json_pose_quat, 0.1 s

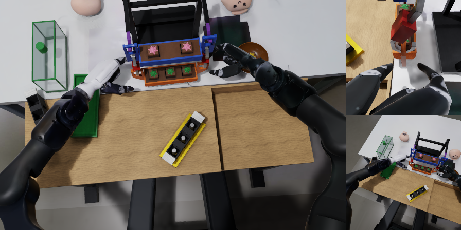R 586 -117 92, -7 74 -67, 100 7 -3, 40, tips -4 92 169, -5 149 186, -15 93 120, -33 96 122, -55 97 120. L 565 115 96, -9 -73 -67, 96 -25 15, 72, tips -2 95 161, -2 189 162, 8 104 106, 27 105 107, 46 109 109. Camera 223 20 1014, 23 -2 -97, -7 -100 0
{"right": {"position": [0.586, -0.117, 0.092], "rotation": [0.305, -0.629, -0.663, -0.269], "gripper": 0.040, "thumb": [-0.004, 0.092, 0.169], "index": [-0.005, 0.149, 0.186], "middle": [-0.015, 0.093, 0.120], "ring": [-0.033, 0.096, 0.122], "little": [-0.055, 0.097, 0.120]}, "left": {"position": [0.565, 0.115, 0.096], "rotation": [0.296, 0.742, 0.535, -0.275], "gripper": 0.072, "thumb": [-0.002, 0.095, 0.161], "index": [-0.002, 0.189, 0.162], "middle": [0.008, 0.104, 0.106], "ring": [0.027, 0.105, 0.107], "little": [0.046, 0.109, 0.109]}}

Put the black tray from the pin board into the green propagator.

{"right": {"position": [0.581, -0.150, 0.098], "rotation": [0.305, -0.634, -0.658, -0.269], "gripper": 0.046}, "left": {"position": [0.543, 0.151, 0.101], "rotation": [0.298, 0.760, 0.523, -0.245], "gripper": 0.079, "thumb": [-0.002, 0.096, 0.161]}}
